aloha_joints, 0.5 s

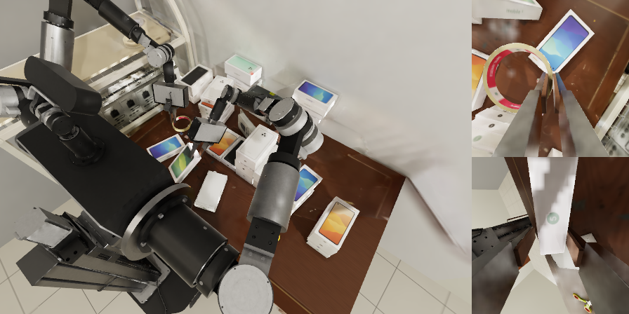R joints 3 108 136 56 -20 76 -24, 283 16 122, -64 9 -76, 71 -31 -63, 37. L joints -48 84 -147 111 22 56 94, 356 220 137, -31 -14 -94, -40 91 0, 6. Camera -21 -430 918, 42 33 -85, 61 -79 0
[-0.840, 1.462, -2.557, 1.931, 0.379, 0.981, 1.634, 0.08, 0.049, 1.880, 2.376, 0.969, -0.347, 1.329, -0.422, 0.50]

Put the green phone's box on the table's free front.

[-0.840, 1.462, -2.557, 1.931, 0.379, 0.981, 1.634, 0.00, -0.078, 1.875, 2.361, 0.881, -0.424, 1.321, -0.458, 0.71]
